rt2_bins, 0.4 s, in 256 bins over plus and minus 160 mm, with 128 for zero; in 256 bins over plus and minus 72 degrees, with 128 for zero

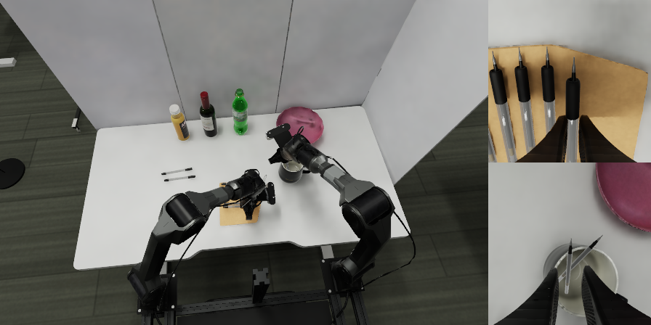R 395 -157 163, 45 0 -89, 33 -93 16, 17. L 261 -6 36, 6 11 -99, -100 4 -5, 8. Camera -133 16 1063, 49 -2 -87, -8 -100 -2

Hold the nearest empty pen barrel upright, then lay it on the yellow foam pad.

0 128 128 128 128 128 128 211 128 129 121 128 129 128 204
